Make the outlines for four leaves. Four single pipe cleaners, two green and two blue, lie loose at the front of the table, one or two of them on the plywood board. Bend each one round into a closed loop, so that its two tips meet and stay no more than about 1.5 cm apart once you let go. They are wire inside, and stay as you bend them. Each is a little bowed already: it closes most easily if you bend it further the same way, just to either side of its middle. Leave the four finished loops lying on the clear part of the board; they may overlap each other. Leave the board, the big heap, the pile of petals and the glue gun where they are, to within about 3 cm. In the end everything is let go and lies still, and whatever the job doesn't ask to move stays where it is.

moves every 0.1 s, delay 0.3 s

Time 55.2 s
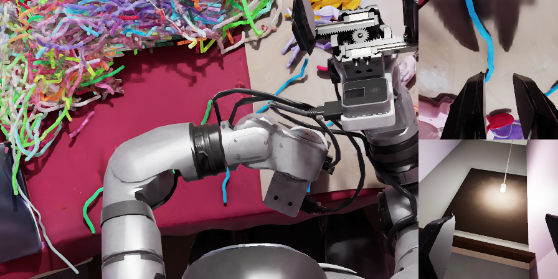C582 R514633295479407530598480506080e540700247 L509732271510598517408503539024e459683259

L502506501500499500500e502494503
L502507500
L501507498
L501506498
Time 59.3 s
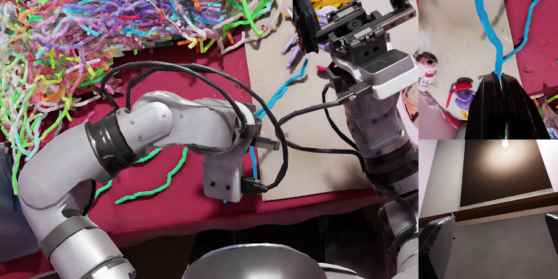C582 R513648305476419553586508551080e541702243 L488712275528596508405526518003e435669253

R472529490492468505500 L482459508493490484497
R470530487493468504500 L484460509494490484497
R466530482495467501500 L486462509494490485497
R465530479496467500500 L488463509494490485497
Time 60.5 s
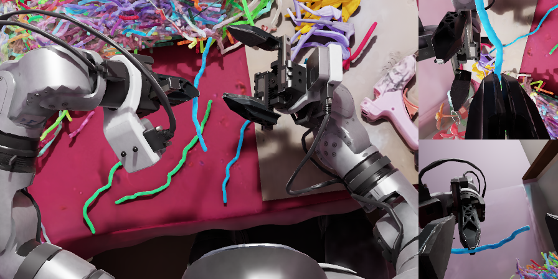C582 R482678287430430515496525597080e539703241 L475681281564577502425563479003e426658245

R495506493500495499500 L507496502500498497497e500495499
R498504497 L503498502
R499501497 L501497502
R499499498 L500496502
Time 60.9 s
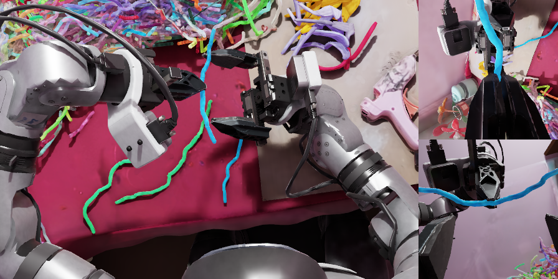C582 R478683283426433506485526595080e538703243 L478680282567574503429566474003e426658245

R499499498 L500495502
R499499498 L500495502
L500496502
L500496501
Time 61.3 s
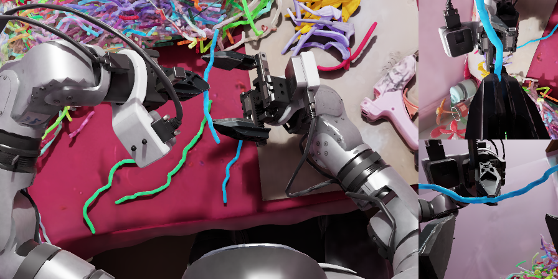C582 R478684282426433506484527595080e537703243 L478680282567574503429565473003e426657245

L500497501
L500498501
hold
hold
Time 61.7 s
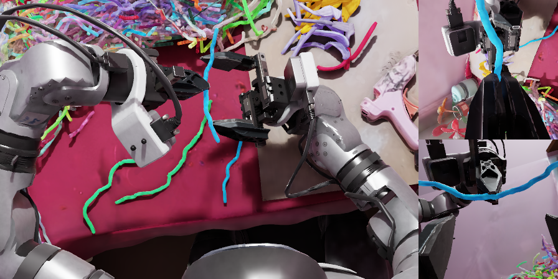C582 R478684282426433506484526595080e537703243 L478680282568574503430566473003e426657245

hold
hold
L505502503503495499497
L511505506506491499497
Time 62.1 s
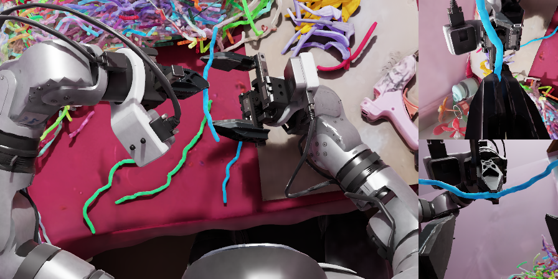C582 R478684282426433506484526595080e537703243 L478679282568573504430566473003e426657244

L513512504505493501497
L514517501502497502497
L505519497
L497521494
L489524491
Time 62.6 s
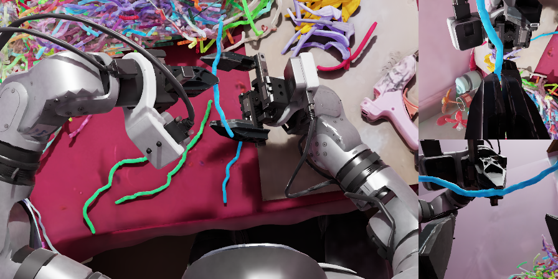C582 R478684282426433506484526595080e537703243 L482681284569572513433569472003e424657242

L486524489
L484525488
L483526487
L485524488
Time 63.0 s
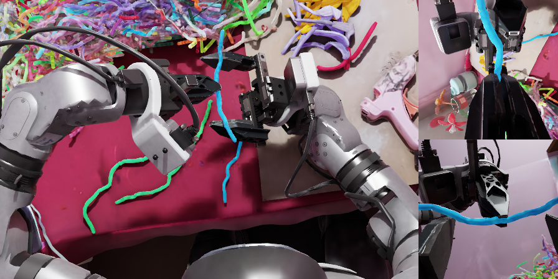C582 R478684282426433506484526595080e537703243 L480688282569571514434569470003e423659240

L488520490
L493513493
L496508496
L498505497
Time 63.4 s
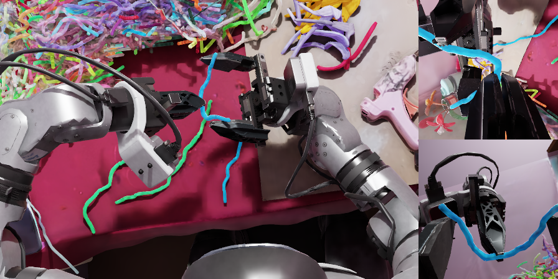C582 R478684282426433506484526595080e537703243 L475694279569571514434569471003e421660236

L499504498
L499504498
L499504498
L499504498
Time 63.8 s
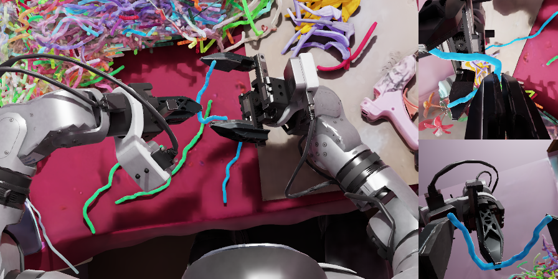C582 R478684282426433506484526595080e537703243 L474695278569572514433569472003e421660235

L499503498
L499502499
hold
hold
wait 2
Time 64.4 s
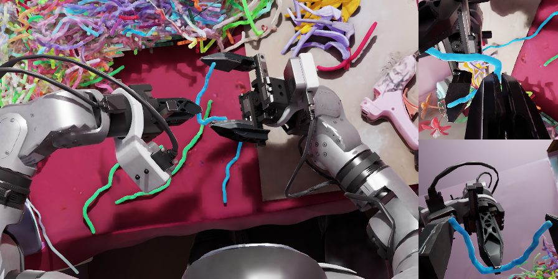C582 R478684282426433506484526595080e537703243 L474696278568572513433569471003e420660235

R500500500500500500460
R500500500500500500460
R500500500500500499460
R500500500500499499470
R500500500500499500482
R500501500499499500493
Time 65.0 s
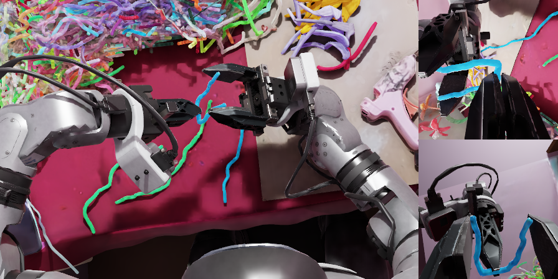C582 R478683282426433506484526595035e537703243 L474697277568572513433568471003e420660235

hold
hold
hold
hold
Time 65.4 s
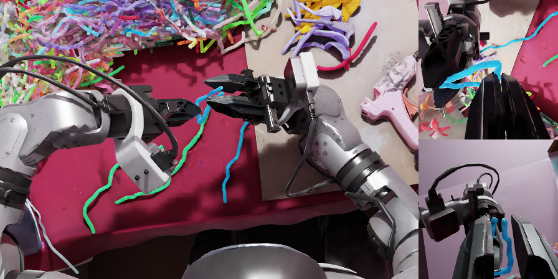C582 R478683282426433505483526595018e537703243 L474696277568572513433568471003e420660235

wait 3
R504495502503505501540 L501502500501502501497
R508489504507509502540 L502505499503505502497
R514479506512516503540 L504510498505509505497
R517474507515520503529 L505512498507512507497
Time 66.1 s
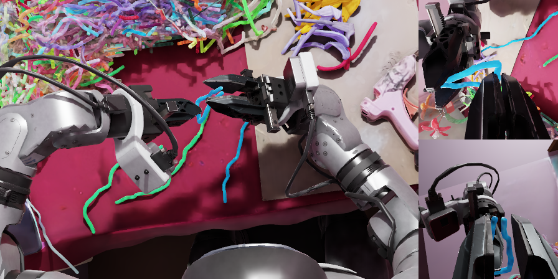C582 R478683282426433506484527595031e538703242 L474696278568572513433568472003e421661235

R520469508518524504517 L506514498508515508497
R522467508519526504506 L507516497510517509497
R524466508519528504500 L508517497511519511497
R525466507518529504500 L509517497512520512497
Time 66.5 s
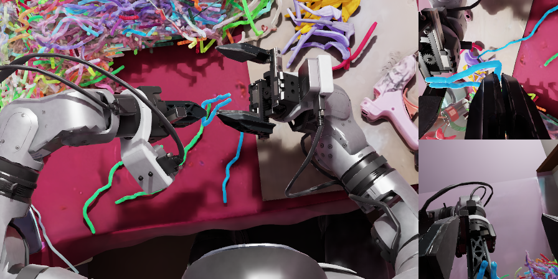C582 R483676285431429512504513599078e539703241 L476700277565575509426566485003e422662238

R525466506517529504500 L510519497513522512497
R525467505517529504500 L510519497514523512497
R525468504516529503500 L512519496514525513497
R525468503515530503500 L512520496514525515497
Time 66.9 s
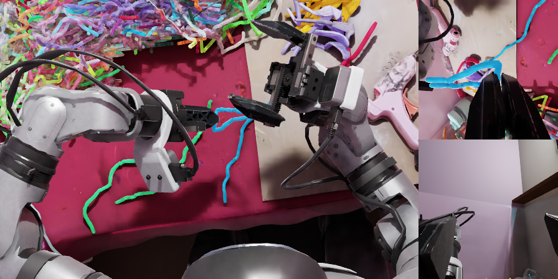C582 R492665289439423520536495593078e540703241 L479706276557582505418557511003e425665243

R522470501514529502500 L513520496515526515497
R521472500513528502500 L513519497516526515497e519514517
R519475499512527501500 L512519498516526515497e520513516
R518477498511526500500 L514518498516527514497
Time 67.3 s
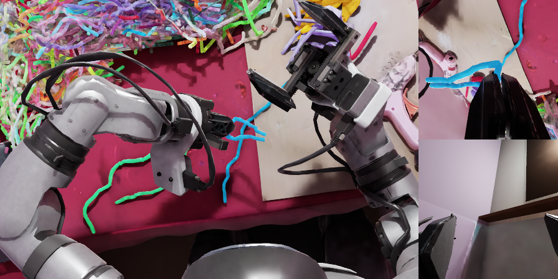C582 R500654291450417526566483573078e540703240 L484713274546589502420541543003e430669249

R516479497510524499500 L512519498516526515497
R514481498509523498500 L512520498517526515497
R512483498508522498500 L513520498516527516497
R511484497507522498500 L513520499517527516497
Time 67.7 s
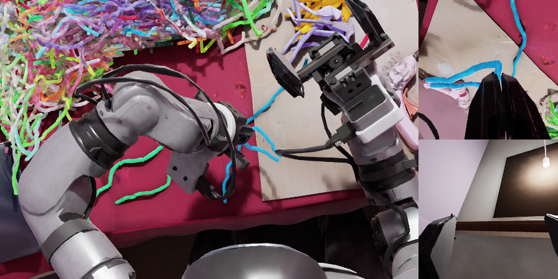C582 R507646291460413529586477546078e538704240 L490719273534594506434520572003e438673255

R508485496506519498500 L512521499516525515497e525498512
R507487496506517498500 L510522499515523514497e523496510
R505491498504513498500 L508523499512519511497
R503493498503510498500 L507525498509516509497
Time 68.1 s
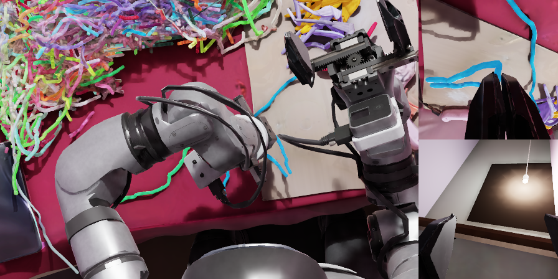C582 R512640290467411531594473521078e537704240 L495726272522597514458496591003e447676259

R500496498502506498500 L504520501507510505497
R498498498502503499500 L501516502505506504497
R497499499 L499510503503503502497e503497502
R497499499 L501505502502502501497e502494502
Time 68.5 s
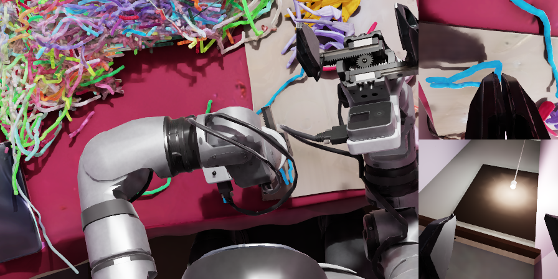C582 R514637290470410533595471507078e535704239 L498733271516597520477484596003e453676261

R497500500 L501502501
R497500500
R498500500
hold
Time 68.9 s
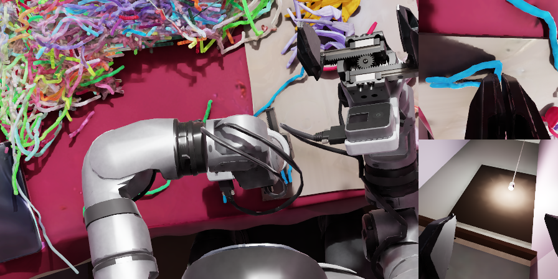C582 R514637290470410532595470506078e535704240 L498736272515597521479482596003e454676261

hold
hold
hold
hold
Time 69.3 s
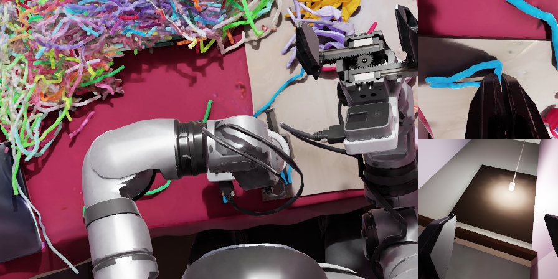C582 R514637290470410532595470506078e535704240 L498736272514597521479482596003e454676261

hold
L499492500500500500521
L498486500500500500521
L491477498498496500515
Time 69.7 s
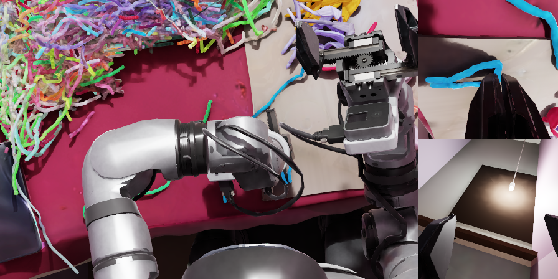C582 R514637290470410532595470506078e535704240 L498736272515597522480481596003e454675261

L484472499496493501500
L467473496491485502500e476471497
L455477492488480503500e468470492
L446490486485475503500
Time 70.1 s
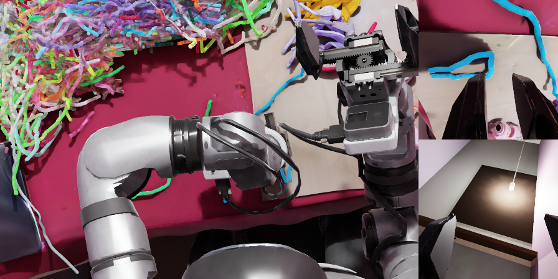C582 R514637290470410532595470506078e535704240 L495729273512596523476480595023e451671261

L448501479484475503500
L450509478485475503500
L454514476486476503500
L463518477489480502500
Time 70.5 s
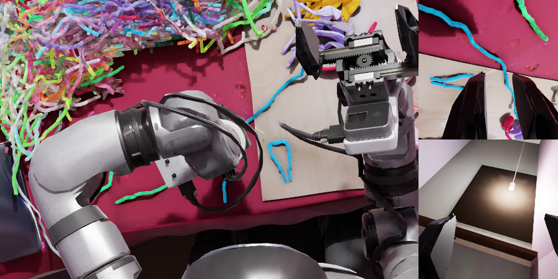C582 R514637290470410532595470506078e535704240 L479723272504599515455489589023e441664258

L470519480491484502500
L481518486494490501500
L488516492496493501500
L494510496498496501500
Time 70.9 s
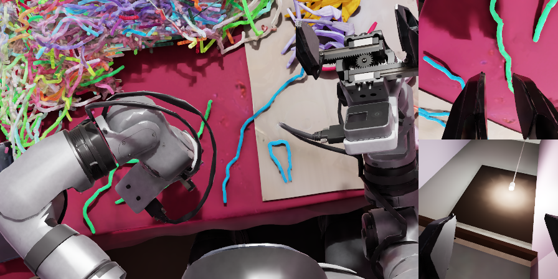C582 R514637290470410532595470506078e535704240 L462729264498600500431499572023e431665251

L496505498
L498502499
L498502498
L498502498
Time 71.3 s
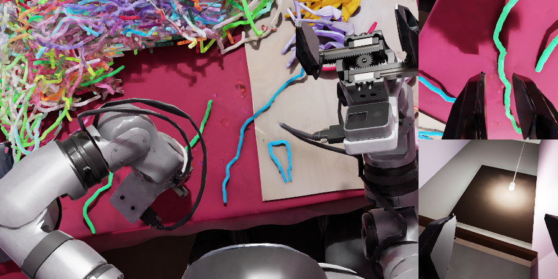C582 R514637290470410532595470506078e535704240 L460732262497600497428500569023e429667249

L498502498
L498501499
hold
hold
hold
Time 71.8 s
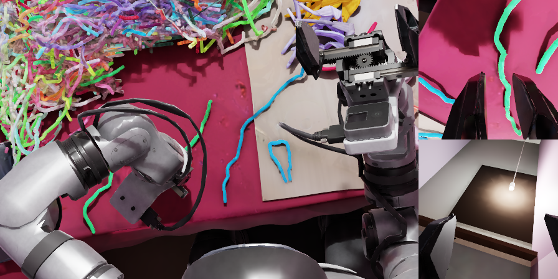C582 R514637290470410532595470506078e535704240 L460733262497600497428500569023e429667249

hold
L499502500
L499504501
L499505502
L500505503
L501505503
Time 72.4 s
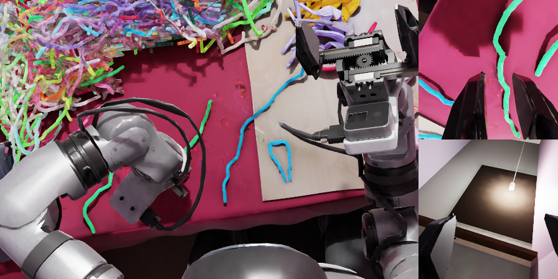C582 R514637290470410532595470506078e535704240 L459734261497600496427500568023e429667249

L501505503
L501505503
L502504503
L503504503
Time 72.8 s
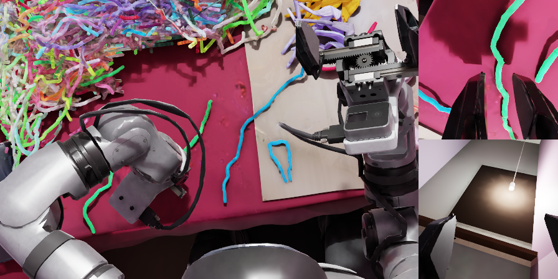C582 R514637290470410532595470506078e535704240 L459736261496600495427500568023e430668249

L503504503
L502503503
L502503503
L502504502
